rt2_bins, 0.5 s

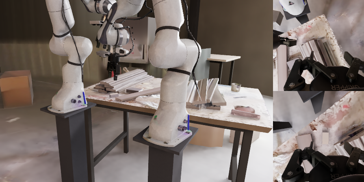R 250 220 123, -10 5 -99, 48 88 -1, 88. L 363 409 304, -28 9 -95, 31 95 0, 88. Camera -807 -624 425, 82 51 -27, 53 -85 1

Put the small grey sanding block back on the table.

0 128 128 128 128 128 128 0 128 128 128 128 128 128 0
